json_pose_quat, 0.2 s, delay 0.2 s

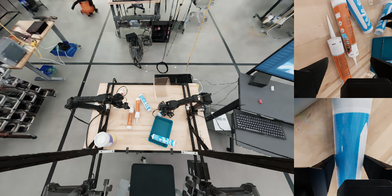R 24 -180 27, 15 12 -98, 75 63 19, 47. L 15 211 134, -4 -57 -82, -28 -78 56, 79. Camera -296 -1 1031, 42 1 -91, 1 -100 -1
{"right": {"position": [0.024, -0.180, 0.027], "rotation": [0.042, 0.419, 0.903, 0.086], "gripper": 0.047}, "left": {"position": [0.015, 0.211, 0.134], "rotation": [0.299, 0.943, -0.142, 0.022], "gripper": 0.079}}

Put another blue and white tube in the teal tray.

{"right": {"position": [0.024, -0.181, 0.044], "rotation": [0.042, 0.424, 0.901, 0.086], "gripper": 0.002}, "left": {"rotation": [0.298, 0.944, -0.142, 0.022]}}
